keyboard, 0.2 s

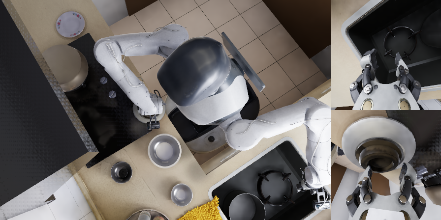R -104 1350 287, -14 97 19, -98 -12 -16, 80. L 717 1328 -154, 18 91 -37, -98 13 -15, 49. Camera 1574, 0 98 20, 100 0 0

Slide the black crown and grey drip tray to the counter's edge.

R> d12 f1 w5 i1
